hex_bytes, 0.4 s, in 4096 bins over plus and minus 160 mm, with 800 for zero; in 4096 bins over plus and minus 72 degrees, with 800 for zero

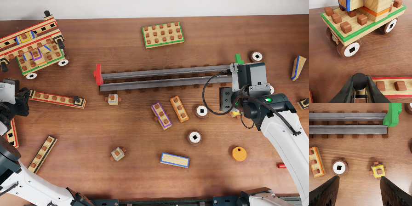R 232 738 300, -3 88 48, 100 0 6, 57. L -473 843 361, 14 51 85, 98 2 -17, 17. Camera 898, -1 94 35, 100 1 0

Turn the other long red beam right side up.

8008008008008008006557F080B8047FF8037FF48C
